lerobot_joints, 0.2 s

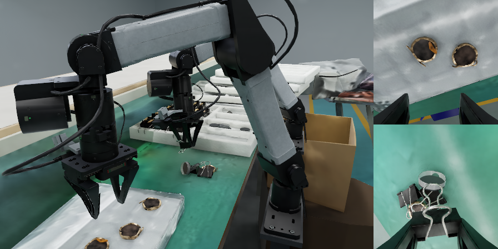R joints 42 126 108 -71 -16 -21, 290 91 88, -17 20 -96, 87 -43 -25, 41. L joints 43 116 103 -78 0 63, 280 493 131, -1 0 -100, -33 -94 1, 51. Camera 1 836 411, 34 -88 -32, -93 -36 -1
{"right_j1.pos": 41.6, "right_j2.pos": 126.3, "right_j3.pos": 108.4, "right_j4.pos": -71.4, "right_j5.pos": -15.5, "right_j6.pos": -20.9, "right_grip.pos": 42, "left_j1.pos": 43.0, "left_j2.pos": 115.8, "left_j3.pos": 103.2, "left_j4.pos": -78.0, "left_j5.pos": -0.3, "left_j6.pos": 62.6, "left_grip.pos": 52}

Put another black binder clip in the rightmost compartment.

{"right_j1.pos": 42.0, "right_j2.pos": 125.5, "right_j3.pos": 109.2, "right_j4.pos": -71.7, "right_j5.pos": -15.5, "right_j6.pos": -20.8, "right_grip.pos": 37, "left_j1.pos": 43.0, "left_j2.pos": 115.8, "left_j3.pos": 103.2, "left_j4.pos": -78.0, "left_j5.pos": -0.3, "left_j6.pos": 62.6, "left_grip.pos": 50}
